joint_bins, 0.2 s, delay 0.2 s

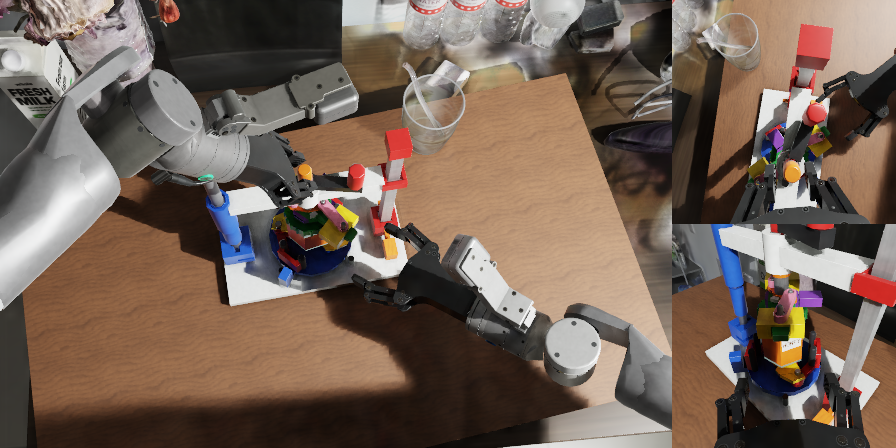R joints 9 59 -56 -107 43 -11 -3, 403 -89 167, 69 68 -25, 70 -71 0, 71. L joints -114 24 122 -84 -84 35 -35, 477 -13 304, 9 -49 -87, -98 -17 -1, 28. Camera 169 19 1042, 31 -7 -95, -23 -97 0

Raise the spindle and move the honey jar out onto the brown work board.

128 128 128 128 128 128 128 255 128 128 128 128 128 129 128 15
